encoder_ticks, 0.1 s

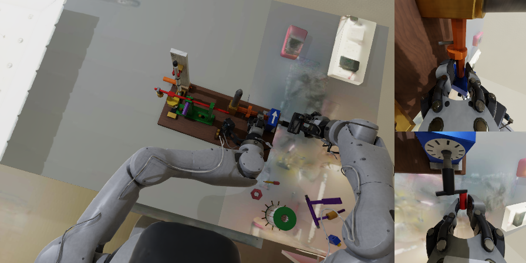R joints -146 60 103 -61 -30 -37 -26, 580 -303 72, 31 44 -84, 94 -6 32, 16. L joints 4 -106 18 -59 -114 -10 66, 558 -149 76, 87 -6 -48, 48 -4 88, 20. Camera 242 4 1031, 21 6 -98, 26 -97 0
387,2730,3225,1351,1702,1621,1751,16,2091,846,2255,1373,751,1937,2796,20

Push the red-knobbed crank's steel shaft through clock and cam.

381,2730,3224,1350,1703,1629,1753,0,2106,850,2233,1373,780,1951,2802,19
